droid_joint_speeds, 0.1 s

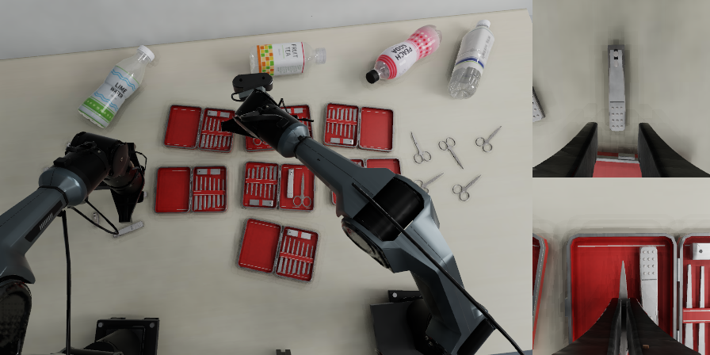R joints 38 140 -113 -14 56 45, 449 -12 32, 31 -3 -95, -2 -100 3, 5. L joints -5 110 -62 11 51 -107, 318 278 44, -2 17 -98, 100 -3 -3, 28. Camera 156 -4 702, 24 -1 -97, -9 -100 -1

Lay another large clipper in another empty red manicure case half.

[0.00, 0.01, 0.00, 0.00, 0.00, -0.01, 1.00, 0.01, 0.01, 0.00, 0.00, -0.01, 0.00, 0.73]
